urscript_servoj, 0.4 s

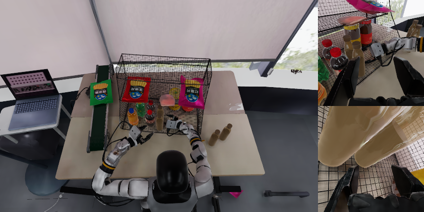R joints -61 -16 29 69 -14 -29 26, 453 -12 48, 63 66 -40, 71 -28 65, 48. L joints -15 68 8 -33 -76 35 -18, 296 94 218, 62 -77 -17, -78 -63 1, 50. Camera -156 47 1129, 55 -1 -83, -4 -100 -1
servoj([-1.0603, -0.2837, 0.5077, 1.2074, -0.2406, -0.4987, 0.4616]) # right
rq_move(105) # right
servoj([-0.2701, 1.1946, 0.1448, -0.5749, -1.3286, 0.6099, -0.3127]) # left
rq_move(101) # left

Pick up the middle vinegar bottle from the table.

servoj([-0.6051, -0.5082, 0.3976, 0.2631, -0.1551, -0.0010, 0.5256]) # right
rq_move(103) # right
rq_move(100) # left
